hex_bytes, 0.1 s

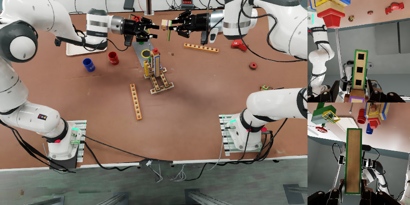R 82 615 666, -95 27 18, -13 20 -97, 31. L 9 667 677, 98 4 -18, 18 -8 98, 55. Camera 1030, -1 92 39, 100 1 0

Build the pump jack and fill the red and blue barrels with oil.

7FD8098067FF7EA830FDD80080080080080080062E
